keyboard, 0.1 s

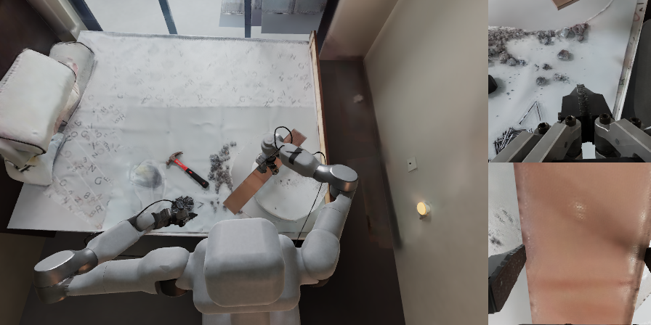R 108 1338 470, 0 100 0, -74 0 68, 96. L -269 1290 201, 59 78 22, 35 0 -94, 0. Camera 1487, -2 93 36, 100 2 0

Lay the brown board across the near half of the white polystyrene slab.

R> d12 r1 s3 q4 x16
